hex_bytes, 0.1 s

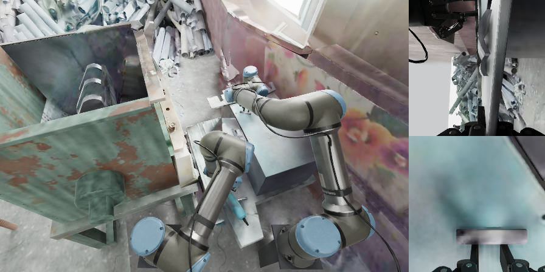R 256 904 929, 7 100 5, -94 5 34, 26. L 105 931 734, -7 -4 100, 3 100 4, 7. Camera 920, -3 79 62, 100 3 0

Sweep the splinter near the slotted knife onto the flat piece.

83F8057FE80A804832B27800800800800800800FFF
